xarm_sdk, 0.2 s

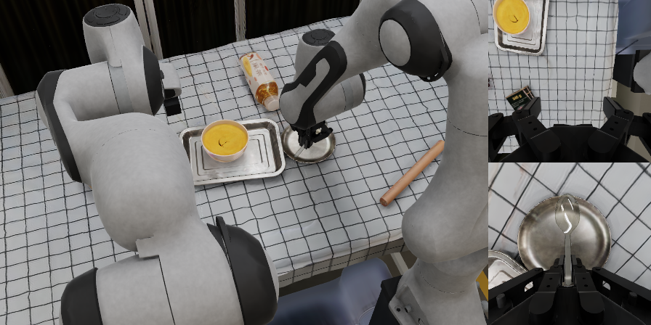R 456 -132 37, -3 4 -100, -81 -59 0, 8. L 326 250 306, -2 -1 -100, -100 0 2, 85. Camera -402 235 1225, 57 -14 -81, -27 -96 -3
right.set_servo_cartesian([455.6, -131.6, 37.2, -179.9, 3.0, -54.1])
right.set_gripper_position(81)
left.set_servo_cartesian([325.8, 250.3, 306.3, 178.7, -0.5, -90.0])
left.set_gripper_position(849)

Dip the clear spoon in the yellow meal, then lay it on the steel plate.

right.set_servo_cartesian([459.7, -127.6, 28.2, -179.9, 2.8, -55.3])
right.set_gripper_position(34)
